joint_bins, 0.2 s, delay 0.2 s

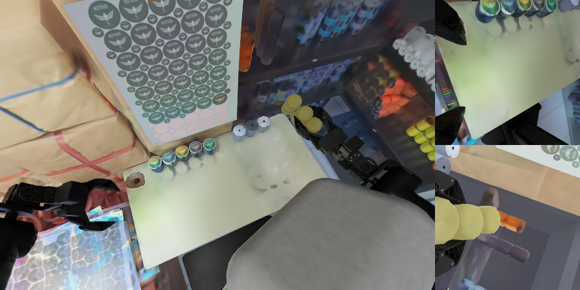R joints 48 -43 -17 -123 -19 -11 -8, 421 -368 244, 99 12 -7, 14 -91 38, 50. L joints -46 71 -56 -85 19 -14 -84, 385 321 163, -20 -54 -82, -94 35 0, 92. Camera 161 70 866, 39 -17 -91, -40 -92 0

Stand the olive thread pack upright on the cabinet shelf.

94 117 118 134 82 176 123 24 128 128 128 128 128 128 128 255
